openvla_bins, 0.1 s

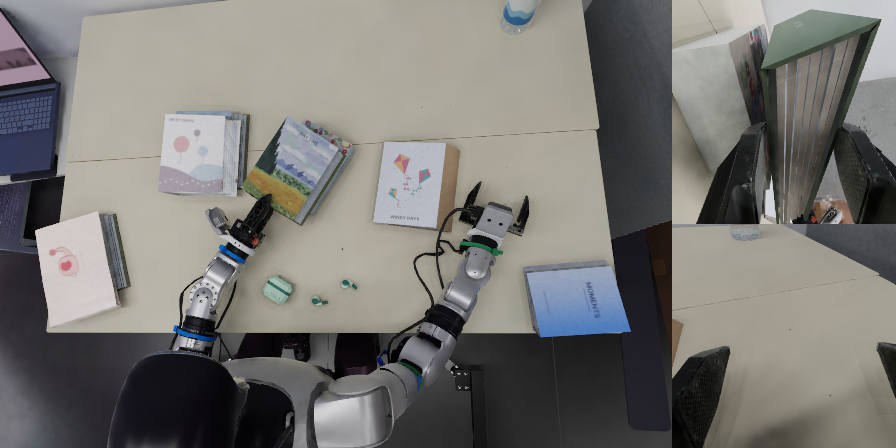R 321 -59 823, 41 -85 32, 90 34 -26, 82. L -133 -46 847, 52 -84 11, 0 -13 -99, 34. Camera 870, -15 -19 -97

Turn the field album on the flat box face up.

128 128 128 128 128 128 255 128 128 130 125 129 128 0
